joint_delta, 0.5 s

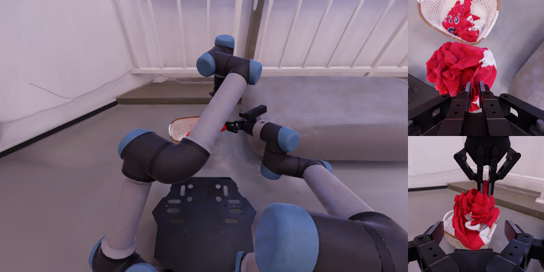R joints -194 -91 124 -185 -45 -21, 582 -77 457, 77 54 -34, 57 -82 0, 85. L joints -212 -50 30 -70 -90 -67, 699 -27 458, 0 0 -100, 57 -82 0, 10. Camera -42 44 1002, 69 1 -73, 1 -100 -1

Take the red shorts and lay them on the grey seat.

R581638401429428549500 L500501500500500500490
